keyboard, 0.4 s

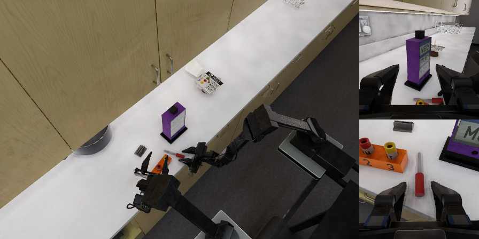R 28 1244 534, -82 47 32, 35 -2 94, 42. L -75 1068 458, 24 -11 97, 97 0 -24, 65. Camera 1264, 1 86 51, 100 -1 0

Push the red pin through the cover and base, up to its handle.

-
